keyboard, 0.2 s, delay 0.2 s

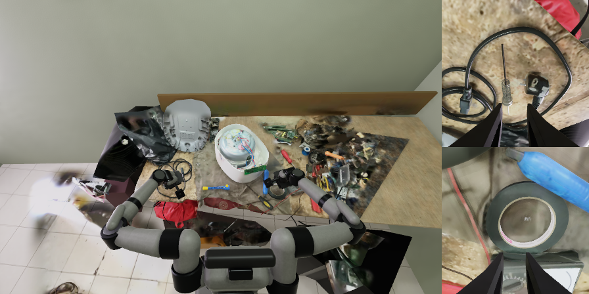R 345 1035 544, 5 100 2, -30 -1 95, 20. L -267 1031 553, -15 96 24, -85 0 -53, 22. Camera 1135, 0 78 63, 100 0 0

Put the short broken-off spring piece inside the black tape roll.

-
